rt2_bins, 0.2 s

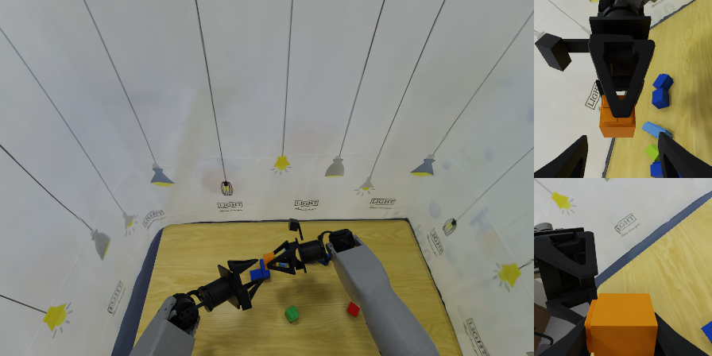R 458 43 200, -18 97 -18, 71 0 -71, 42. L 425 83 214, 54 -81 -23, -68 -25 -69, 54. Base. Camera 157 60 931, 64 -1 -77, 0 -100 1

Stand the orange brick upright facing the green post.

0 128 128 128 128 128 128 255 134 122 125 130 129 129 100 128 128 128
